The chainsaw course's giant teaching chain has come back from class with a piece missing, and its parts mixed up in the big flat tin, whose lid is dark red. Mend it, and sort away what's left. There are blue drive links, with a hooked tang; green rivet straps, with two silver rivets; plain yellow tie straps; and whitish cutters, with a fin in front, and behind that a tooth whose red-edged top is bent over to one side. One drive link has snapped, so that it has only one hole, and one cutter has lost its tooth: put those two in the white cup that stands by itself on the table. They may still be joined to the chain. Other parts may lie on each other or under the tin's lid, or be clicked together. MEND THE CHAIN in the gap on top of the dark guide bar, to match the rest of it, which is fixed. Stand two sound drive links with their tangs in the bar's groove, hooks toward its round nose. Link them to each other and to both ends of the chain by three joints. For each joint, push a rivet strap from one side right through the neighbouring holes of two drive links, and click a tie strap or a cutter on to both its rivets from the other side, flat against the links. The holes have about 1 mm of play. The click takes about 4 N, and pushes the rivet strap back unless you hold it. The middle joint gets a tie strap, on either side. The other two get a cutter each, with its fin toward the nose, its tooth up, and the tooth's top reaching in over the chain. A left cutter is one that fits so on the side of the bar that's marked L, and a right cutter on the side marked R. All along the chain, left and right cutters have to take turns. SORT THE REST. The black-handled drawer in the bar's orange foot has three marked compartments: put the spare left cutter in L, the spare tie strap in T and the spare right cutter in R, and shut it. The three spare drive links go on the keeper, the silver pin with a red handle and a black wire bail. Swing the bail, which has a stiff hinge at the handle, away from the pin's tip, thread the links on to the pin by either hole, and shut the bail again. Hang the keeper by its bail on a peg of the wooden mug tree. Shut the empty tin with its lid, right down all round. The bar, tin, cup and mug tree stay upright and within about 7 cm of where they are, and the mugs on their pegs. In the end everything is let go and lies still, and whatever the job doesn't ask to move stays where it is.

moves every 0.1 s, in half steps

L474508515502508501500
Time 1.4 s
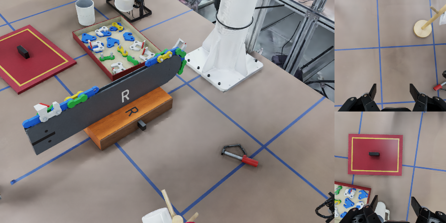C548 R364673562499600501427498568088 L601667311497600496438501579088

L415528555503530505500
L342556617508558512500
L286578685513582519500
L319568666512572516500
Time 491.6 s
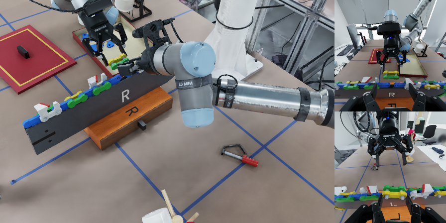C548 R466667445551563442422507438063 L476655434446557561575500566084

R525460477472486502490
R517476486483490501490
R512486492490494499490
R507494495496496499490
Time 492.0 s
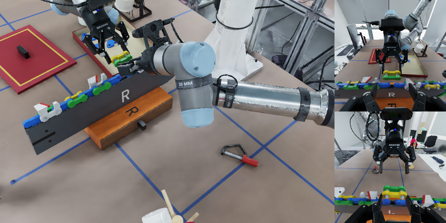C548 R468663443554558439425500434063 L476655434446557561575500566084

R505498497
R504500498
hold
hold
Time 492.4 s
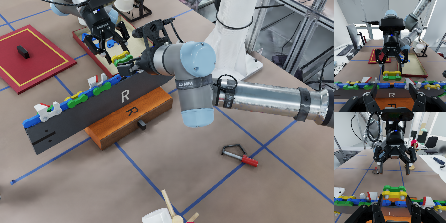C548 R468663443554557439425500434063 L476655434446557561575500566084

hold
hold
L497508503506500505492
L493514508512500511492
L491518508515500513492
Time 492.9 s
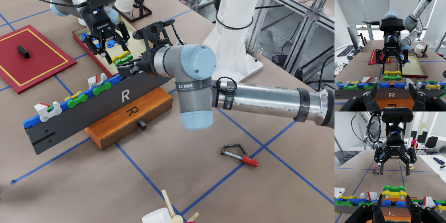C548 R469663443555557439425500434063 L476656434445556562575500566084

L488520514517500514490
L488520514515500513500
L488520514514500512500
L491518513512500511500
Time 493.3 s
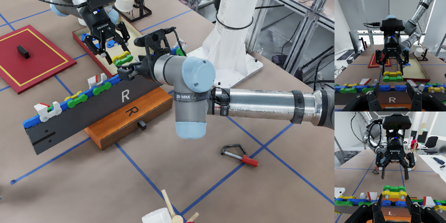C548 R469663443555557439425500434063 L474658435442548566575500566074

L490516515509500508500
L490512515506500505500
L490510515
L491508513
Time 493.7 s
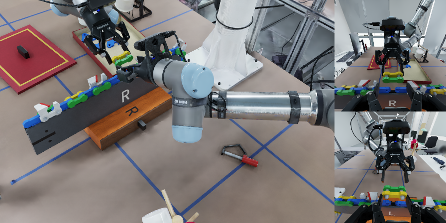C548 R469663443554557439425500434063 L473660436440544567575500566074

L491508513
L492506512
L492506509
L492506509
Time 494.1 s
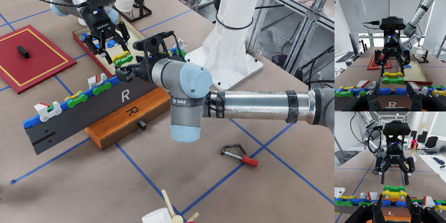C548 R469663443554557439425500434063 L472661437440544567575500567074

L492506509
L495504509
L495504509
L495504509
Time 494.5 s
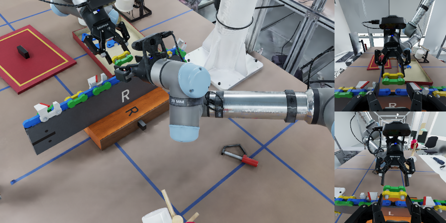C548 R469663443554557439425500434063 L471661438440544567575500566074

L495504509
L495504509
L495504509
L495504509
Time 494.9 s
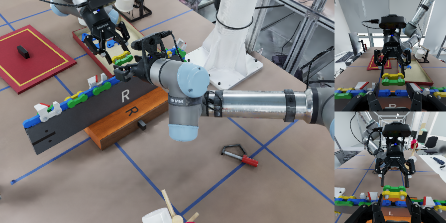C548 R469663443555557439425500434063 L471662439440544567575500566074

L493506508
L493506508
L495504506
L496502505
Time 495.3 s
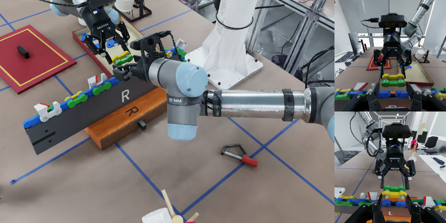C548 R469663443555557439425500434063 L470662440440544567575500566074

hold
L499500502500500500460
L500500500500500500460
L500500500500500500460
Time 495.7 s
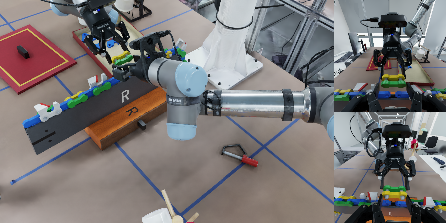C548 R468663443554557439425500434063 L470662440440544567575500566069

hold
L500500500500500500460
L500500500500500500460
L500500500500500500460
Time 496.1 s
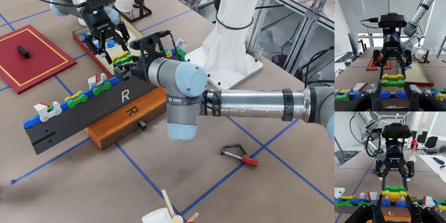C548 R468663443554557439425500434063 L470662440440544567575500566064

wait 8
L501500498492500493490
L501498498485500487490
L504496498479500482490
L505496494474500478490
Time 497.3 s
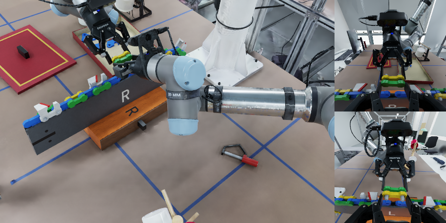C548 R469663443555557439425500434063 L470662441442550565575500566064

R499498502 L507496492479500482490
L507496492485500487490
R497498503 L507498492491500492490
R496498505 L507498492
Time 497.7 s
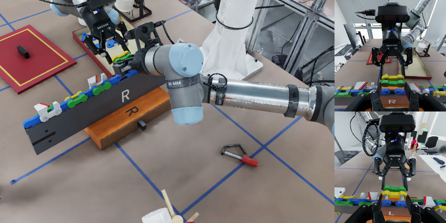C548 R469663443555557439425500434063 L470662440446558561575500566064

R496500505 L507498492
R493500505 L505498491
R493500505 L506500490
R493500505 L506500490
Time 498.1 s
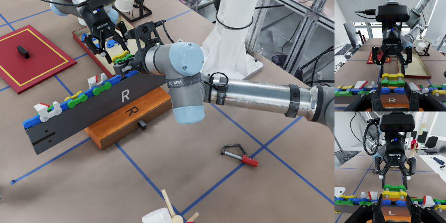C548 R468663443555557439425500434063 L471662440446558560575500566064

R492500506 L508500488
R492500506 L509498489
R492500509 L512500486
R491500511 L516500482500498500490
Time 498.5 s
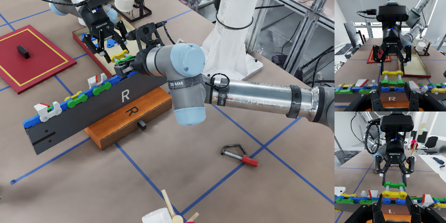C548 R467663444555557439425500434063 L472662439446559560575500566064

R488502514 L518504479
R484504518 L520504477500496500490
R486504517 L518506479
R484506518 L517510480500494500490
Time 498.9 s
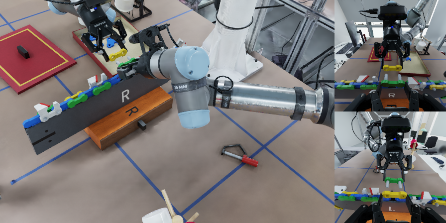C548 R466663446555557439425500434063 L473663437446559560574500567064

R484508518 L514516483
R486510517 L513518485
R488516514 L511524491
R491520511 L508528497
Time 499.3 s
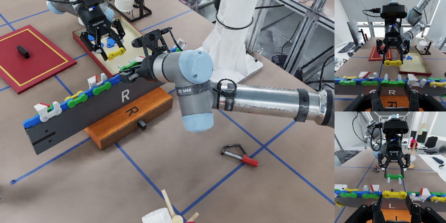C548 R464664448555557439425500434063 L475665435444559559573501569064

R492524509 L505532497
R493524508 L504528498
R496526505 L504530498
R500530503 L504530498
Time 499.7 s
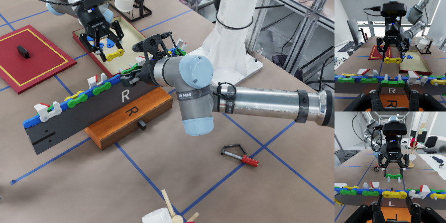C548 R463666449554557439425500434063 L475668434444559559573500569064

R502532501 L504532498
R502530501 L504528498
R503532500 L501530498
R503532500 L501530498
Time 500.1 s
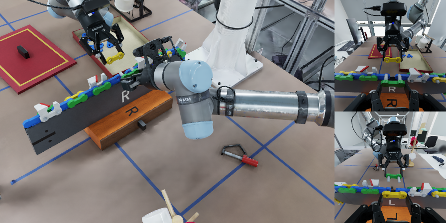C548 R463670449554557439425500434063 L476672434444559559573500569064

R501532498 L501530498
R501530498 L502528501
R503528497 L502524501
R504526498 L502522501
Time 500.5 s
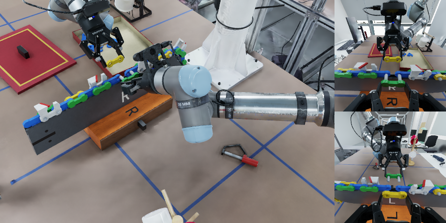C548 R463673449554557439425500434063 L476676434444559558572500569064

R504524498 L502520501
R504522498 L502518501
R504520498 L502516501
R504518498 L502516501
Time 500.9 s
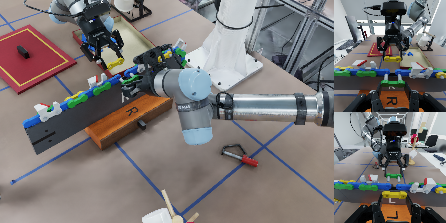C548 R463675449554557439425500434063 L476678434444559558572500569064

R504516498 L500514500
R504514498 L500510500
R503514497 L500506500
R501512498
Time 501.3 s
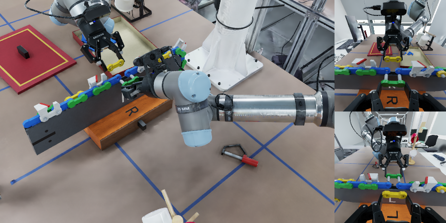C548 R463677449554557439425500434063 L476679434444559558572500569064

R501512498
R503512500
R504512498
R504512498
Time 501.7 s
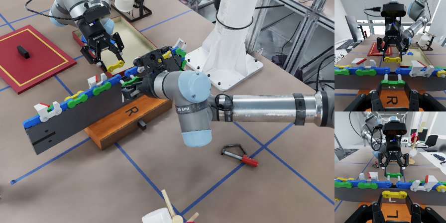C548 R463678449554557439425500434063 L476679434444559559573500569064

R504512498
R504512498
R504512498
R504510498
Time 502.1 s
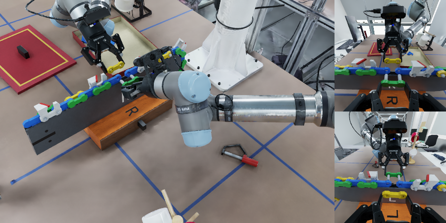C548 R463679449554557439425500434063 L476679434444559559573500569064

R504510498
R501510498
R501508498
R501506498
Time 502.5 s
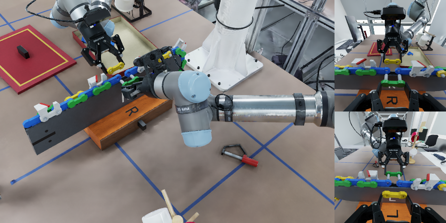C548 R463680449554557439425500434063 L476679434444559559573500569064

R504504498
R504504498
R504504498
hold
hold
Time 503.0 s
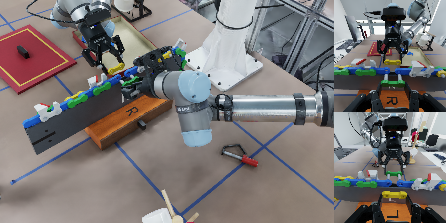C548 R463680449555557439425500434063 L476679434444559559573500569064

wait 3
L497500503
L495500506501498498490
L492500509
L491500511
L491500511
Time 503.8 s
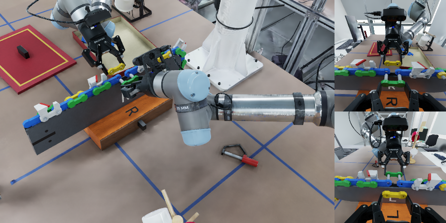C548 R464681449555557439425500434063 L475679435444559559572500569064

L492502509
L493502508
L492502506
L493502505
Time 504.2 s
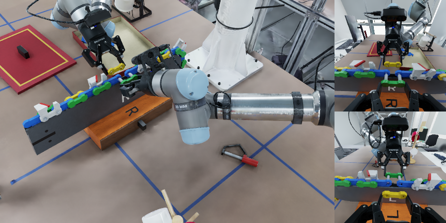C548 R464681449555557439425500434063 L474679436444559559572500569064

L493502505
L495502506
L495502506
L495502506
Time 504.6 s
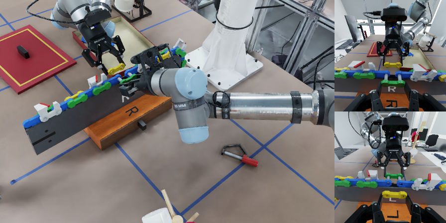C548 R464681449555557439425500434063 L474679436444559559572500569064

L495502506
L492502506
L491500508
L493500508
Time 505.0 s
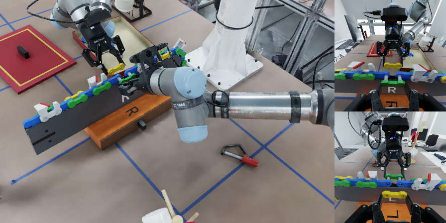C548 R463680449554557439425500434063 L473679437444559559572499569064

L492500509
L493500508
L493502508
L495502506
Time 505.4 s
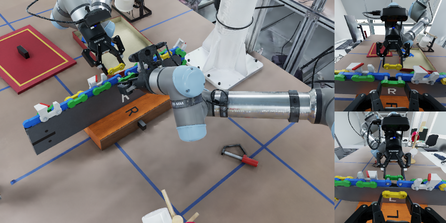C548 R463681449554557439425500434063 L472679438444559559572499569064

L495502506
L495502506
L493502508
L493502508
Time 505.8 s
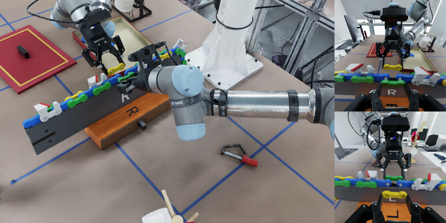C548 R463681449554557439425500434063 L472679439444559559572499569064

L493500508
L493500505
L493500505
L495502503
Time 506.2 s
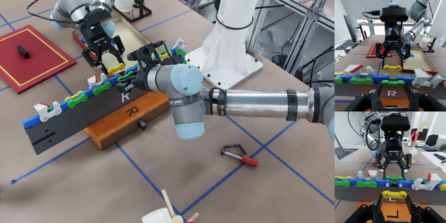C548 R463680449554557439425500434063 L471679439444559559572499569064

L496502505
L496502505
L496502505
L496502505
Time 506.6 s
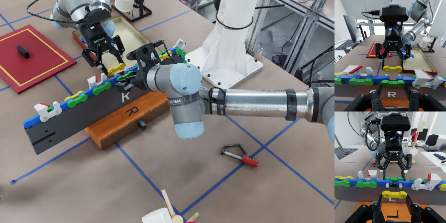C548 R463680449554557439425500434063 L471679440444559559572499569064

L496502505
L496502502
hold
hold
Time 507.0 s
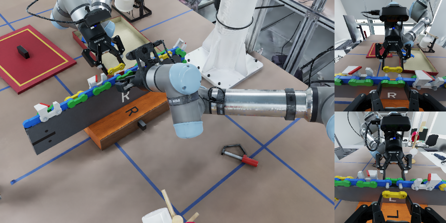C548 R463680449554557439425500434063 L470679440444559559572499569064

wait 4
R503500497
R504500493
R505500491498500499490
R508502488
R509502487497500497490
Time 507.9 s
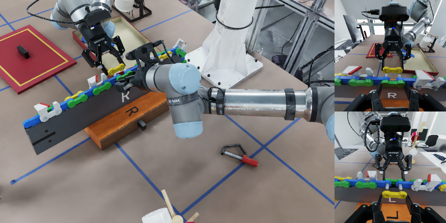C548 R464680448555557438425500434063 L470679440444559559572499569064

R510502485
R509502487
R511502488
R508502491
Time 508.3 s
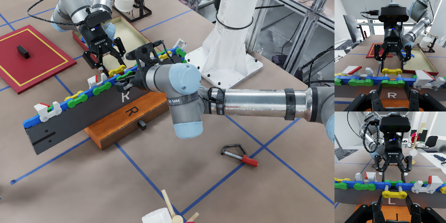C548 R465681446555556438425500434063 L470680440444559559572499569064

R508502491
R507502492
R508502494
R507500495
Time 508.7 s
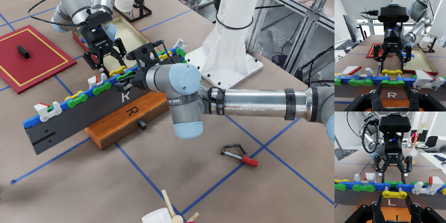C548 R465681446555556438425500434063 L470680440444559559572499569064

R507500495
R505500494
R507502492
R507502492
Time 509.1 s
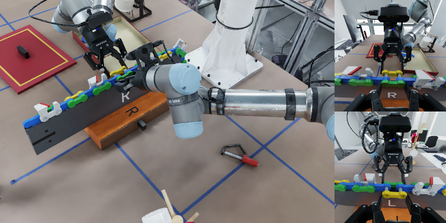C548 R466681445555556438425500434063 L470680440444559558572499569064

R508502491
R508500491498498499490
R507500492
R508500491498496499490
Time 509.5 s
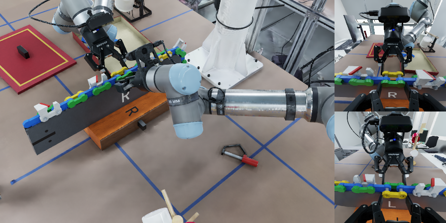C548 R467681444556555438426500433063 L470680440444559558572500569064

R509500492498494499490
R508500494
R508500494
R507500495
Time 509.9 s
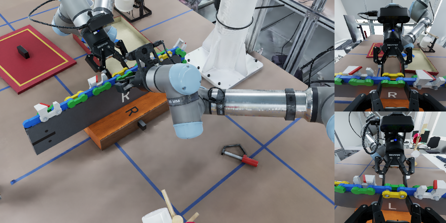C548 R468681444557555439427500432063 L470680440444559558572499569064

R504498495
R504500495
R504500495499502502490
R504500495
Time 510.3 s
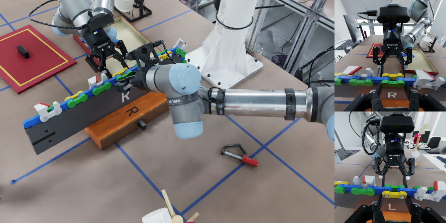C548 R468681443557555439427500432063 L470679440444559558572499569064

R504500495
R505500497
R503500497
R505500497
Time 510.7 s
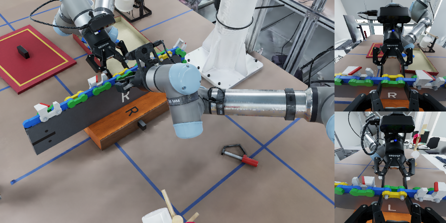C548 R468681443557555438427499432063 L470679440444559558572499569064

R505500497
R500500500
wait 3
R500500500500500500514
R500500500500500500508
R500500500500500500508
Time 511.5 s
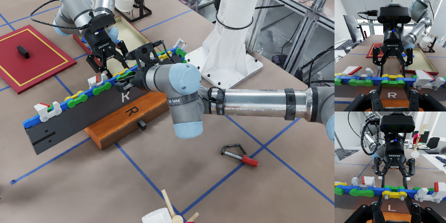C548 R468681443556555438427499432064 L470679440444559558572499569064

R500500500500500500508
R500500500500500500508
hold
hold
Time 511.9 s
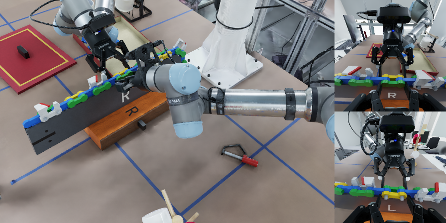C548 R468681443556555438427499432071 L470679440444559559572499569064

hold
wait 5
R495494506 L500500500500500500514
R488488514 L500500500500500500508
R483484520 L505494494500500500508
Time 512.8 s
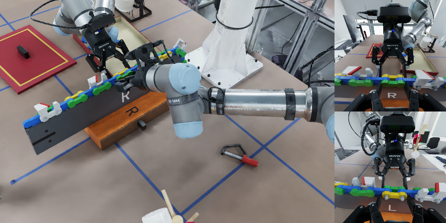C548 R468681443557555438427499432071 L470679440444559559572499569064

R477480523 L511488488500500500508
R473478525 L516484485500500500506
R473476525 L518480479
R479482518 L521478476
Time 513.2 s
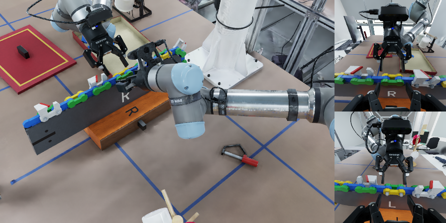C548 R466678446557555438427499432071 L472678439444559559572500569071

R485486514 L521478476
R489492509 L518482479
R493496505 L517482480
R495498503 L516482482
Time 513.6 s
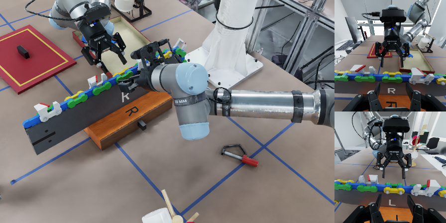C548 R465677447557555438427499432071 L474676437444559559572500569071

R496498502 L514482481
R496498502 L513484482
L512484484
L510486485
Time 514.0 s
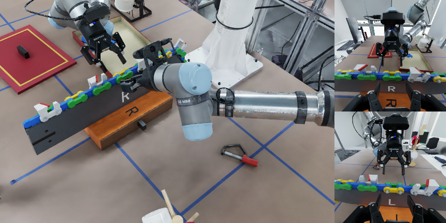C548 R464677447557555438427499432071 L476673435444559559572500569071

L510486485
L509488487
L509490487
L509490489
